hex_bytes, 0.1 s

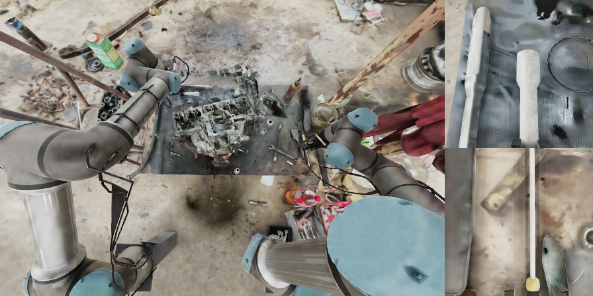R 431 758 246, -4 100 1, -100 -4 -7, 32. L -209 766 563, 41 91 -1, -1 0 -100, 16. Camera 792, 2 95 31, 100 -2 0

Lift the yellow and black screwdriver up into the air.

804800810800800800A017FB80080B800800800FFF
